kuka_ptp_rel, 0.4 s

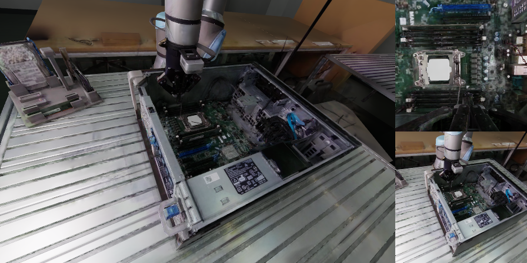R joints 50 -112 144 -121 -90 -220, 295 -75 102, -1 1 -100, 0 -100 -1, 0. Camera 661 -230 409, -55 38 -74, 42 90 15

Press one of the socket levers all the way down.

PTP_REL {A1 6.60, A2 3.79, A3 3.82, A4 -7.61, A5 -0.01, A6 6.57}
